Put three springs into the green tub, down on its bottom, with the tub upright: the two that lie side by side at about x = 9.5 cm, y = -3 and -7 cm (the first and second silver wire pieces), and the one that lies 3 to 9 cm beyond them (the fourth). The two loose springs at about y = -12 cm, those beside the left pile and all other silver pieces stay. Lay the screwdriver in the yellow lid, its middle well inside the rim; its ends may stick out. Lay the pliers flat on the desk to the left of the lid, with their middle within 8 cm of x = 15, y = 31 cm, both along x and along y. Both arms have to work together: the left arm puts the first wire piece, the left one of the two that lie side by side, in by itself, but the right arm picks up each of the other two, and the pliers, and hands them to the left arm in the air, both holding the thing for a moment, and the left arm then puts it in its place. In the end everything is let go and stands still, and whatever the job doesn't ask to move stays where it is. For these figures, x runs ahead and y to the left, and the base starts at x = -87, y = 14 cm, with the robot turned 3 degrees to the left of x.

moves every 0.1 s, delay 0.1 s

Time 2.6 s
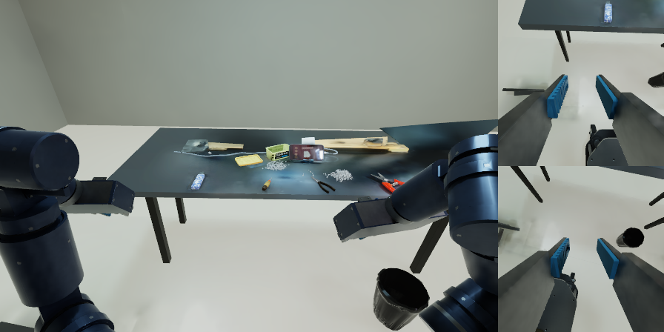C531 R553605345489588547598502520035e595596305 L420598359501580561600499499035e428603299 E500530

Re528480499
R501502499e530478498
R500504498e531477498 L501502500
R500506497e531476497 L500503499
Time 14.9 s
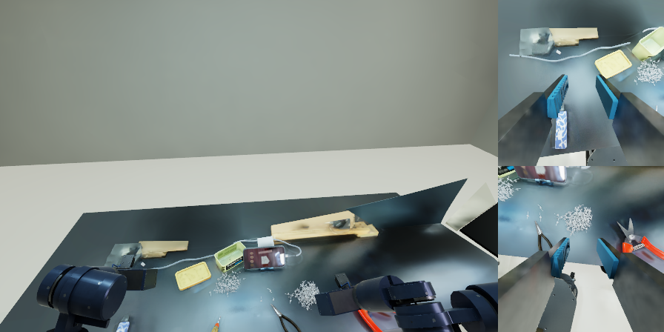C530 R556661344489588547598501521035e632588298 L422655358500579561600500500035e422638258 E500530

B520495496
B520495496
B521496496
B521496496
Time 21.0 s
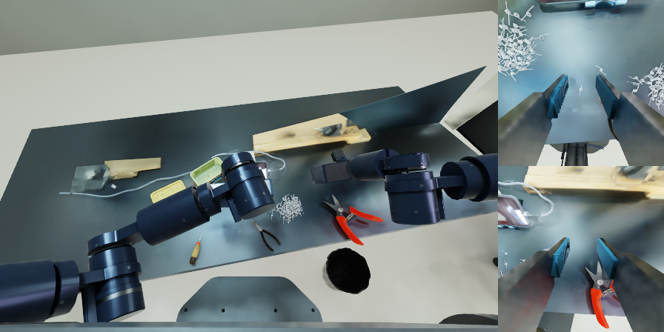C557 R558650341489588547598501521035e635576295 L496671322499599515600499509035e440610274 E500557

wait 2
L499505498500498500500e498500501
L498514496500494500500e494502503
L497517495500493500500e493502503
L498509498500497500500e496501502
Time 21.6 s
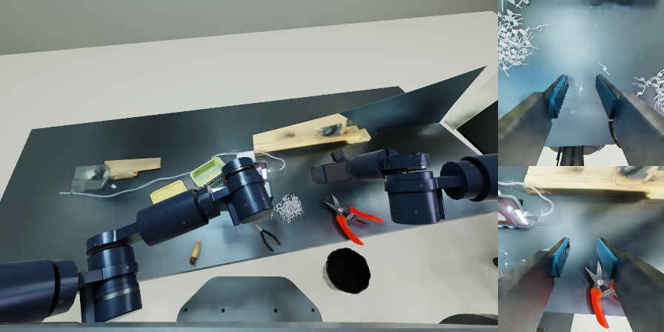C557 R558650341489588547598501521035e635576295 L496675320498599515599499515035e439611274 E500557

L499502500
hold
hold
hold
L501500499500500500489
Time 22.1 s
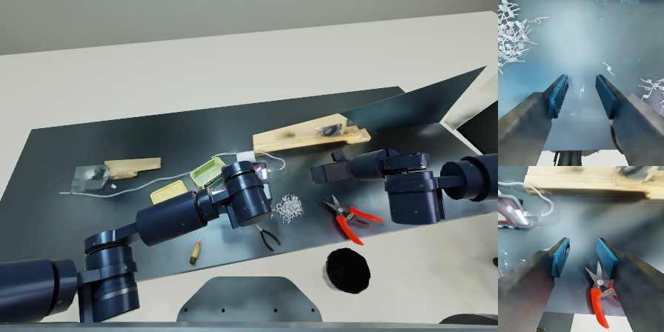C557 R558650341489588547598501521035e635576295 L495676320498599515599499516035e438611275 E500557

L501501499500500500489
L501502499
L501502499
L501501499e506501493
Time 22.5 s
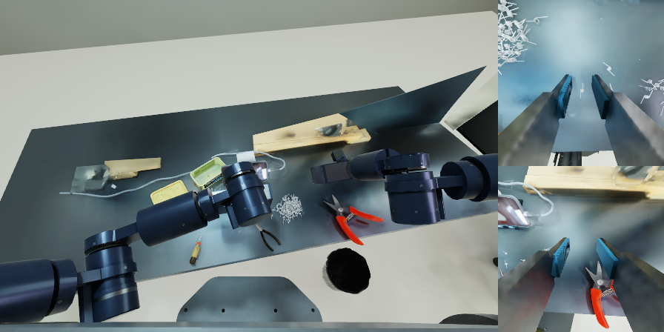C557 R558650341489588547598501521035e635576295 L496677320498599515599499516025e438611274 E500557

L501501499e507501492
L501502498
L501502498
L501502499
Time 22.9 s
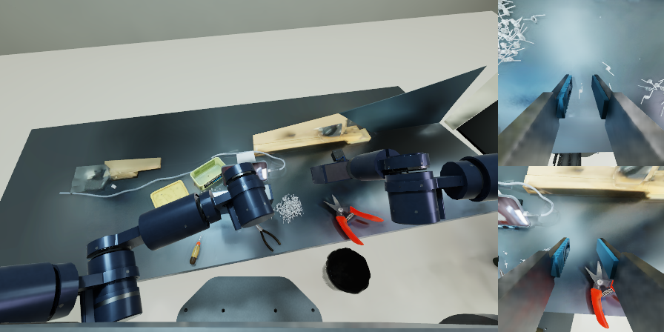C557 R558650341489588547598501521035e635576295 L496677320498599515599499516025e439612273 E500557

L500502500
hold
L500501500
L500502500
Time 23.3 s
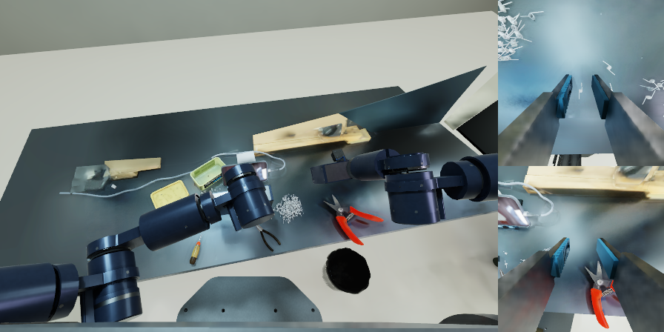C557 R558650341489588547598501521035e635576295 L496678320498599515599499516025e440612272 E500557

L500502500e505500496
L500502500e505500496
L500500500
L500500500
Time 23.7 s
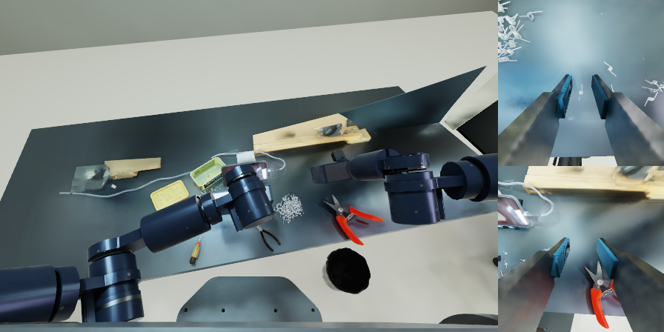C557 R558650341489588547598501521035e635576295 L496679320498599515599499516025e440612271 E500557

L500499499
L500498499
hold
L500500500500500500489
L500500500500500500489
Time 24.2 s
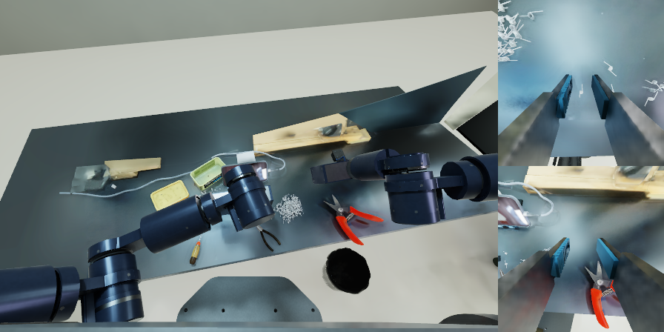C557 R558650341489588547598501521035e635576295 L496678320498599515599499516022e440612271 E500557

L500500500500500500482
L500500500500500500485
hold
hold
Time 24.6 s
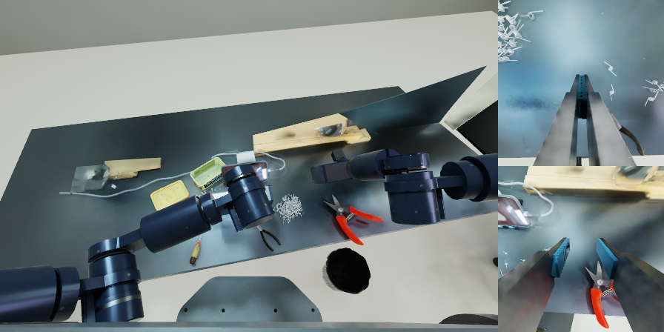C557 R558650341489588547598501521035e635576295 L496679320498599515599499516000e439613271 E500557

hold
L495489502502505499500
L489477503504510499500
L484478510505514499500
L483481517505517498500
L482483520505517498500
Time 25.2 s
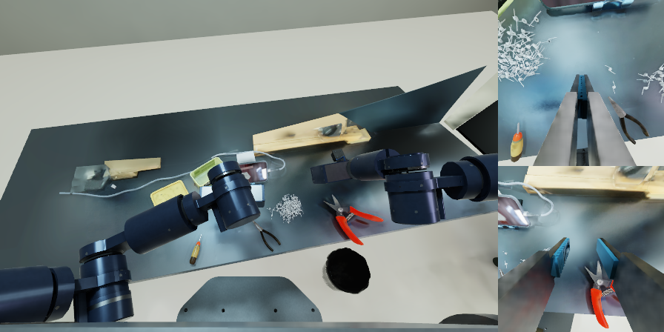C557 R558650341489588547598501521035e635576295 L491671322503598521600497499000e433616272 E500557

L482482522506517498500e478506504
L481482523506517498500e480506502
L482483522506516498500
L482483522506516498500
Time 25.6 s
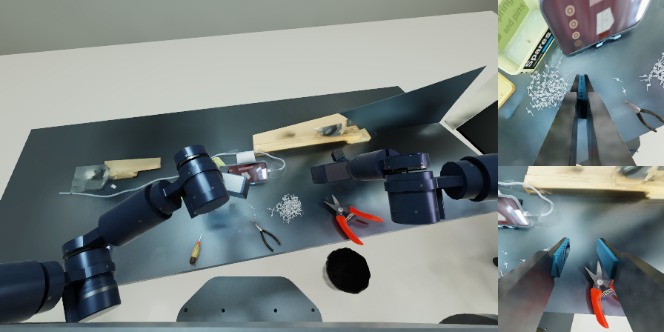C557 R558650341489588547598501521035e635576295 L484663332513595527596495472000e423618275 E500557

L482483523506517498500
L482483523506517498500e476499507
L482482523506516497500e477498506
L483482522506516497500
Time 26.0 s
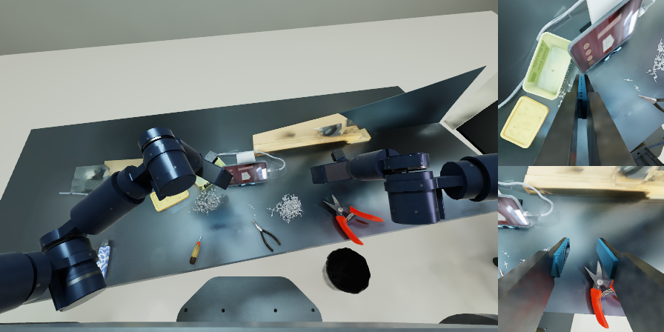C557 R558650341489588547598501521035e635576295 L476656341523592531585496447000e411617279 E500557

L482482523506517498500
L482482523506517498500
L482481523506517498500
L489489513503509498500
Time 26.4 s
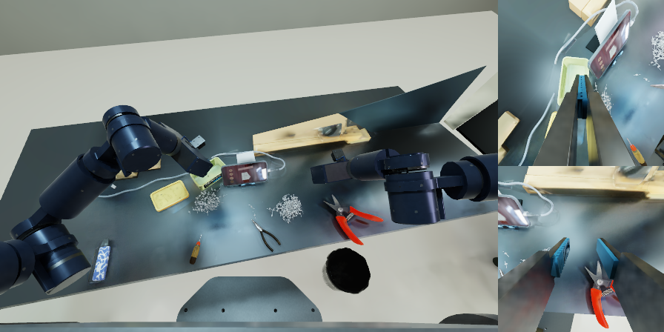C557 R558650341489588547598501521035e635576295 L469649350535589531568499426000e400614284 E500557

L496496504
hold
hold
hold
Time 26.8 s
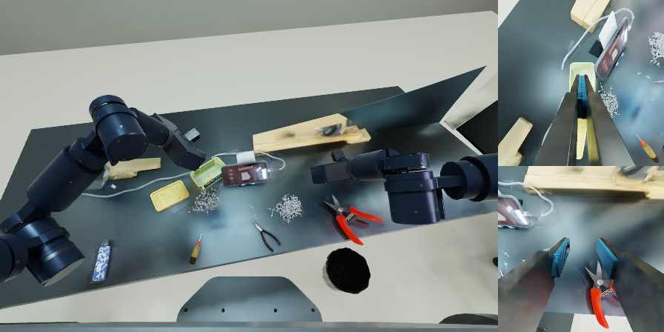C557 R558650341489588547598501521035e635576295 L467646353537587531564500423000e397612285 E500557

L502506501
L503512502
L501508501
L502507501
L503511502
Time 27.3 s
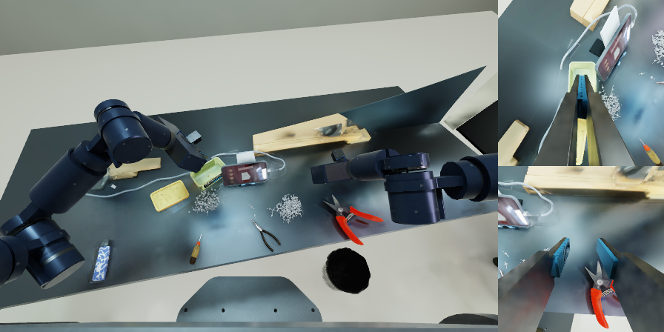C557 R558650341489588547598501521035e635576295 L468650354538587531564500423000e397613284 E500557

L502508502
L502508502
L502511502
L501507501
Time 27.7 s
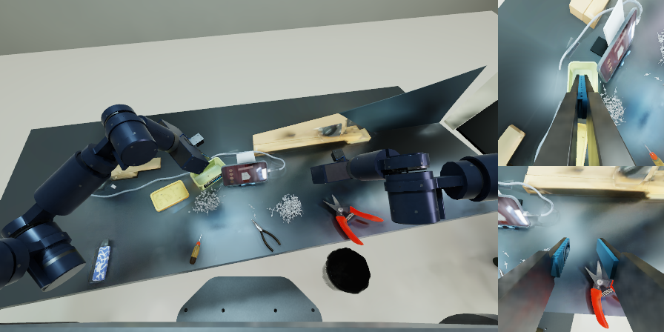C557 R558650341489588547598501521035e635576295 L469654355538587531564500423000e397613284 E500557

L502507501
L503511502
L502508501
L502508501
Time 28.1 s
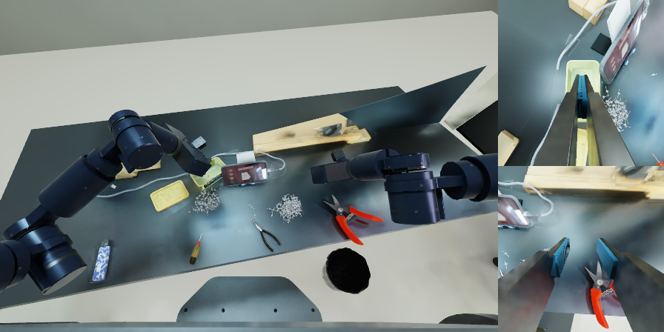C557 R558650341489588547598501521035e635576295 L470658355538587531564500423000e398614283 E500557

L503512502
L502508501
L502507502
L502511503500499501500
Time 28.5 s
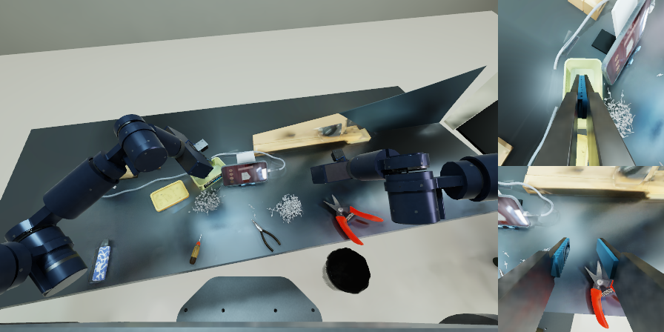C557 R558650341489588547598501521035e635576295 L470661356538587531564500424000e398615282 E500557

L501508501
L502507501
L503511502
L502508502
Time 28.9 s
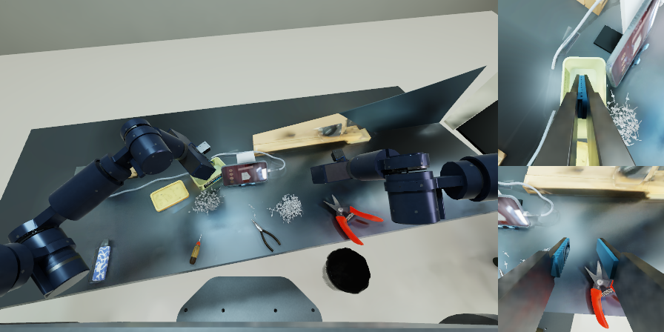C557 R558650341489588547598501521035e635576295 L471665357537588531565500424000e400616282 E500557

L502508502
L503511502
L502507501
L502507501
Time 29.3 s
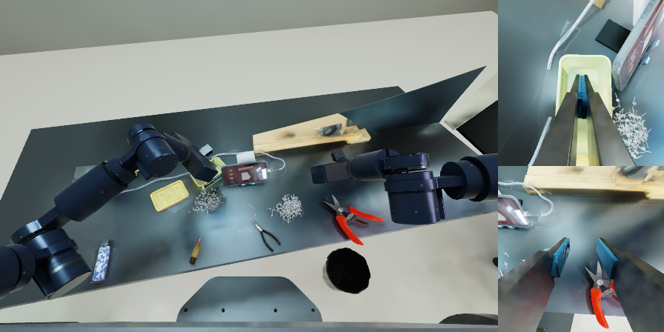C557 R558650341489588547598501521035e635576295 L472669358537588531565500424000e401616281 E500557

L503511502
L502508502
L501505501
L501506501
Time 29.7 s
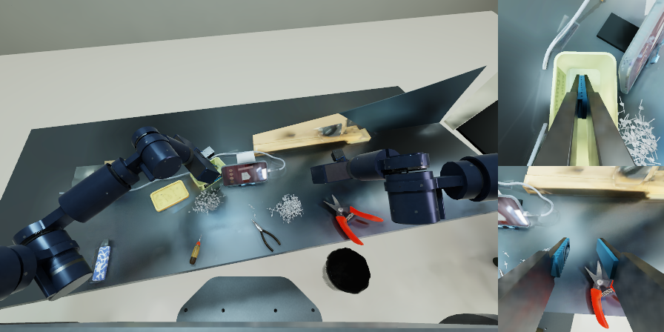C557 R558650341489588547598501521035e635576295 L473673358537588531565500424000e401616281 E500557

L501504501500501500514
L500500501500501500512
L500499500
hold
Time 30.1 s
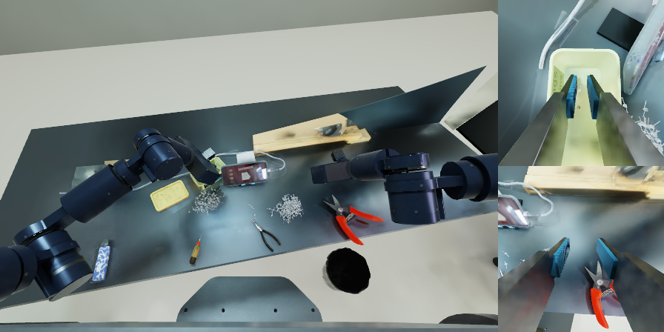C557 R558650341489588547598501521035e635576295 L473675358537588531564500423013e402616281 E500557

hold
hold
L496482497
L492465493
L486459489
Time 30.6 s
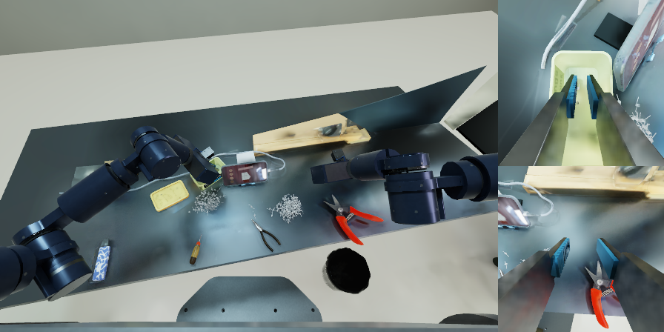C557 R558650341489588547598501521035e635576295 L472670357537588531564500423013e400616281 E500557

L481460485
L474463479
L469465475
L481480486
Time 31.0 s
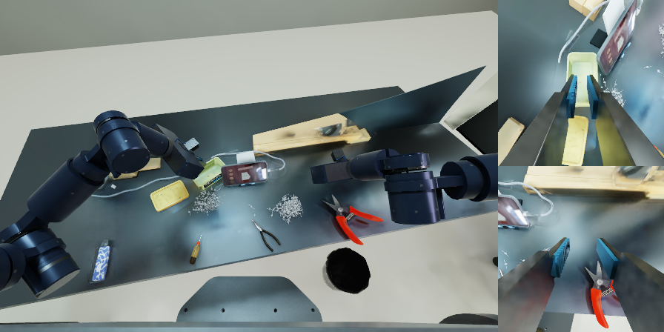C557 R558650341489588547598501521035e635576295 L464652350537587531564500423013e394615281 E500557

L495496497
hold
hold
R498502501500500499500e496501501
R491506503500497498500e489504504
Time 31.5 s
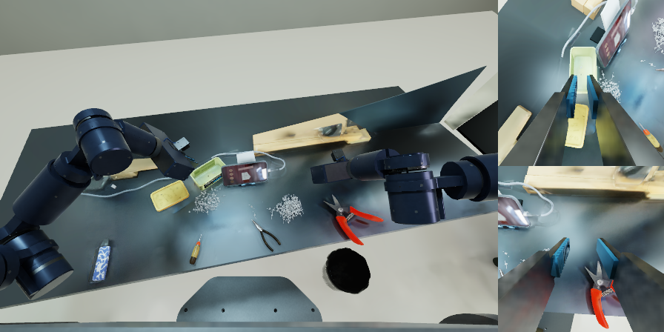C557 R558650341489588547598501521035e634577295 L460649348537588531564500423013e390615280 E500557

R482511504498494496500e481507506
R474515505497491495500e472510508
R465519504496489495500e465513508
R458521502495488495500e458515507
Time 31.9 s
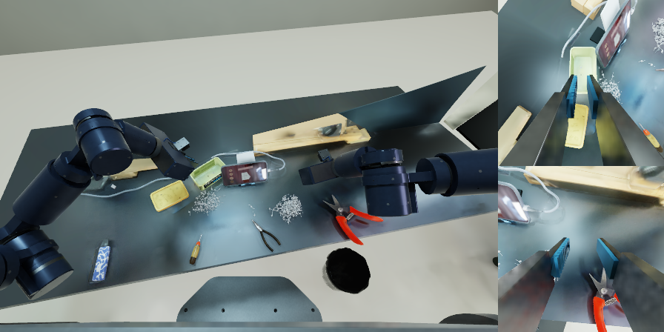C557 R551656343491590543595495531035e625580298 L460649348537588531564500423013e390615280 E500557

R452522498494486495500e453515504
R448523493494485496500e450515501
R445522488493485497500e449515497
R445520484492485498500e448513494
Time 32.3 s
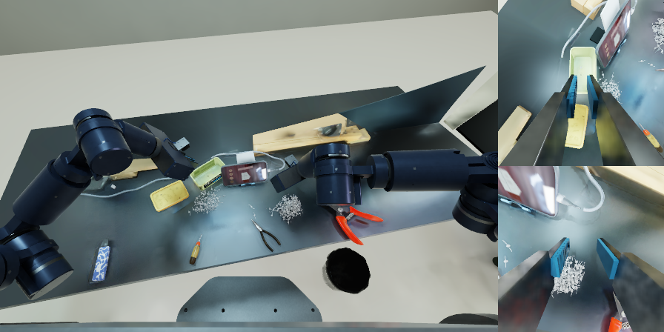C557 R531665343489594534586491551035e606586299 L460649348537588531564500423013e390615280 E500557

R446517479492486499500e451511491
R450514477493487500500e454509488
R455511476494489501500e460507487
R463509477495491501500e467505488
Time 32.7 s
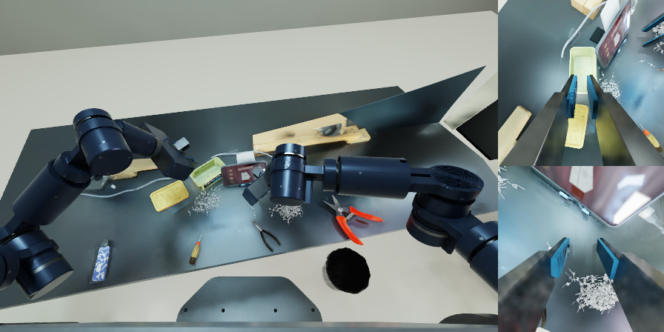C557 R510672335485597521573496568035e586591295 L460649348537588531564500423013e390615280 E500557

R473506482496493500500e475503490
R484503489497496500500e485501494
R493501495e495500498
hold
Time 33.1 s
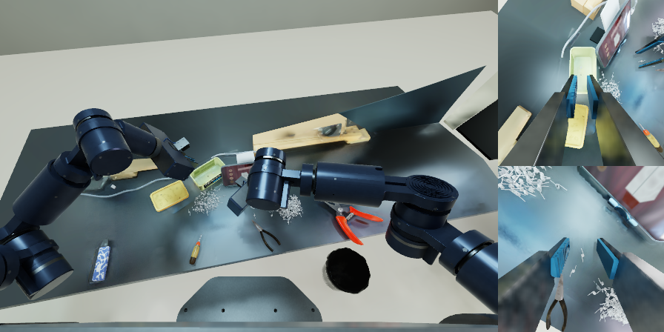C557 R500675329484598515567500574035e576592292 L460649348537588531564500423013e390615280 E500557

hold
hold
hold
R501500500500500500490
R502501500500500500490
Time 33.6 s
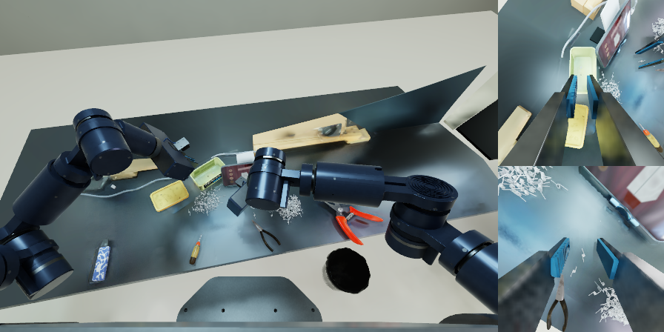C557 R500675328483598515567500574032e576592292 L460649348537588531564500423013e390615280 E500557

R501502499499500499500
R501502499
R501501500
R502502500499500499500
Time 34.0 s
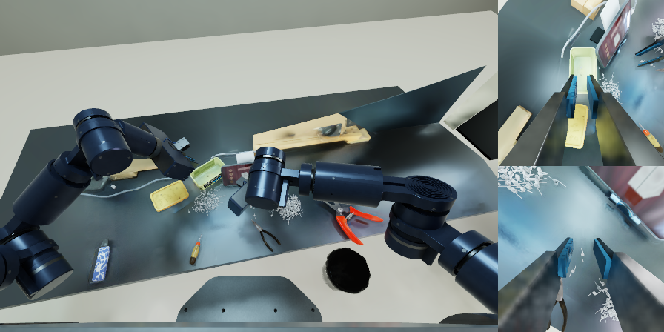C557 R500675328484598514567501574026e576592291 L460649348537588531564500423013e390615280 E500557

R502502499e496504495
R501501499e496505495
R501502499499500499500
R501502500
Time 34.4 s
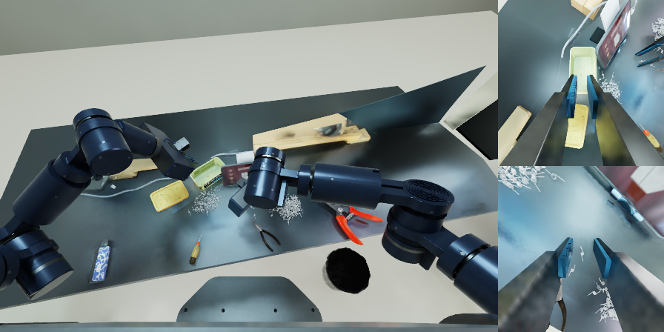C557 R501676328485598513567501574026e575593290 L460649348537588531564500423013e390615280 E500557

R501502499499501499500
R501502499
R501501499
R502501500499500499500
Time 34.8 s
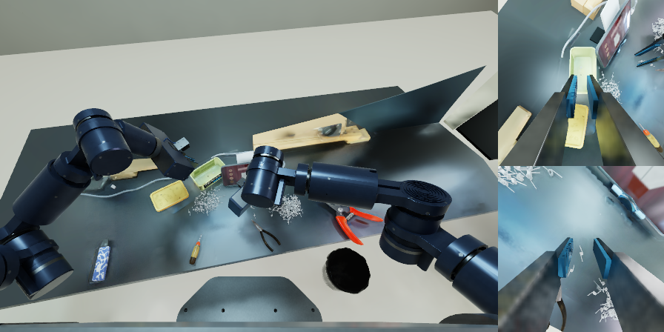C557 R501677328486598512568501573026e574593290 L460649348537588531564500423013e390615280 E500557

R502502500
hold
R500501499
R500502500
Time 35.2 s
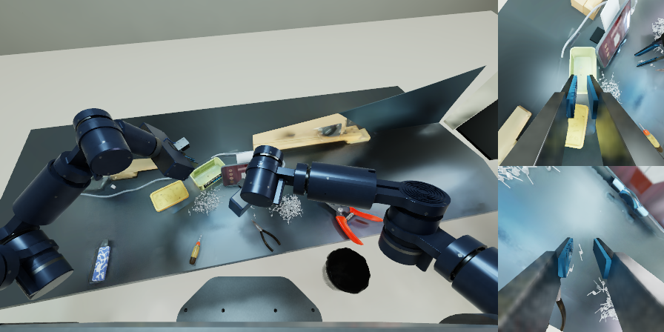C557 R502678328487599511568501573026e573593290 L460649348537588531564500423013e390615280 E500557

hold
R500502500
hold
R500502499
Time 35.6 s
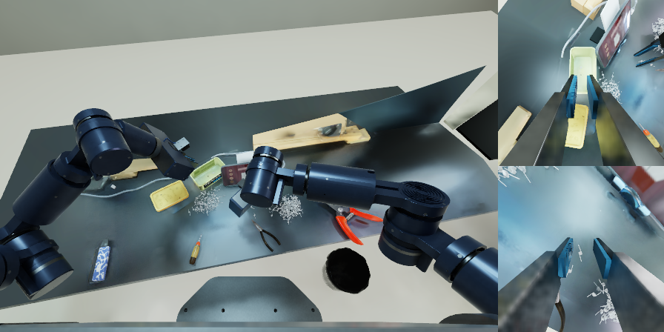C557 R502679328487599511568501573026e573593289 L460649348537588531564500423013e391615280 E500557

R500500500
R500500500
R500500499
R500498500
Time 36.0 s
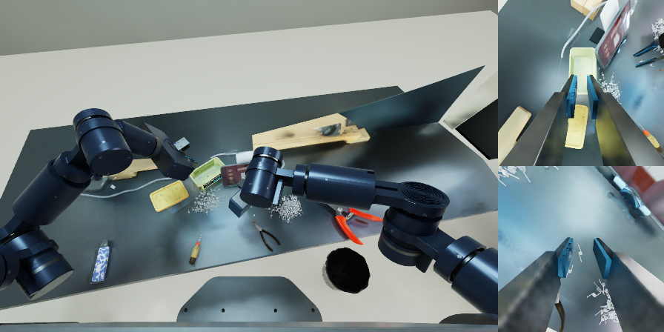C557 R502679328487599511568501574026e573593289 L460649348537588531564500423013e390615280 E500557

R501498500
hold
hold
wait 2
R500500500500500500488
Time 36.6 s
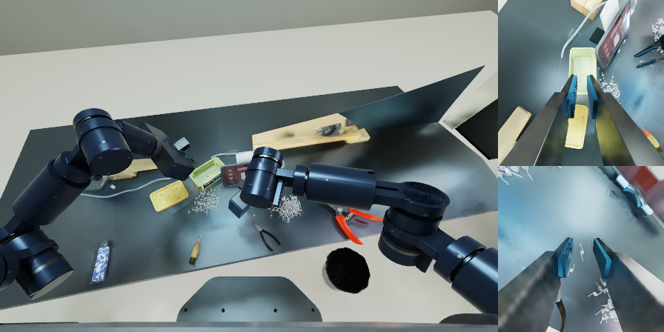C557 R501679327487599511567501574026e573593289 L460649348537588531564500423013e390615280 E500557

R500500500500500500488
R500500500500500500482
R500500500500500500484
hold
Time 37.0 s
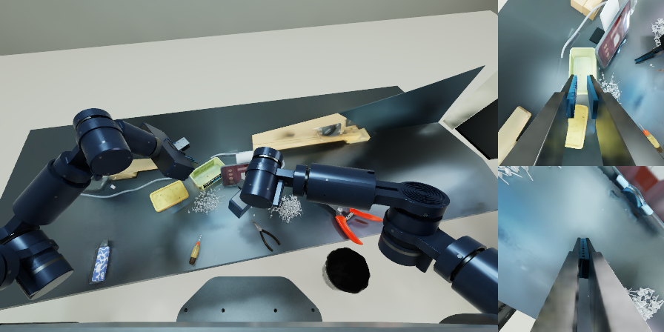C557 R501679327487599511567501574000e573593289 L460649348537588531564500423013e390615280 E500557

hold
hold
R500490499496507501500
R500480498493514501500
R500483498492515501500
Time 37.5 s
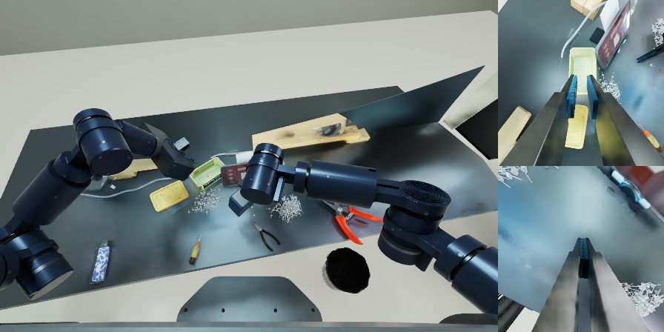C557 R502676327488599507573504568000e573592290 L460649348537588531564500423013e390615280 E500557

R499489497492515502500
R499491497492516502500
R499492496492515502500
R499492496492515502500
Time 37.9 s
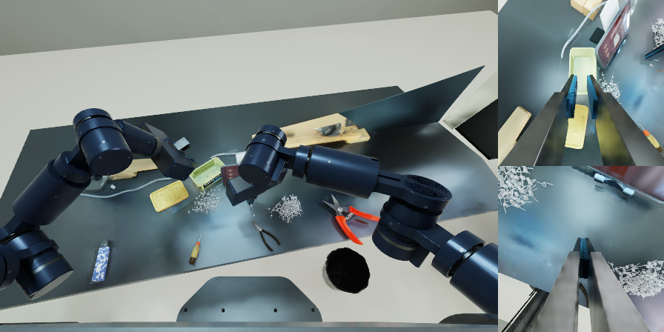C557 R502672326486599499586513548000e572590291 L460649348537588531564500423013e390615280 E500557

R500492496492516502500
R499492496491516502500e497501498
R499492496491515501500e497501498
R499492495492515501500
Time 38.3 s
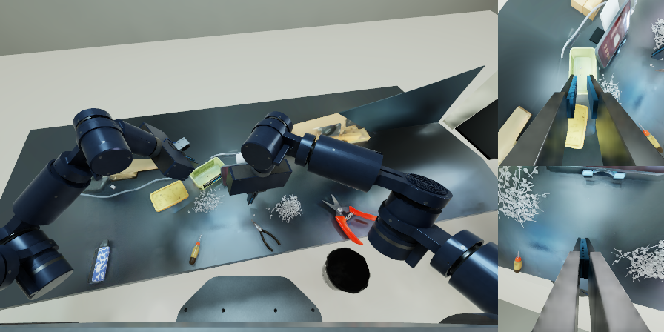C557 R502668324482598490595520524000e571589291 L460649348537588531564500423013e390615280 E500557

R499492496492515502500
R499493496492515502500
R500493496492516502500
R500492496492516502500
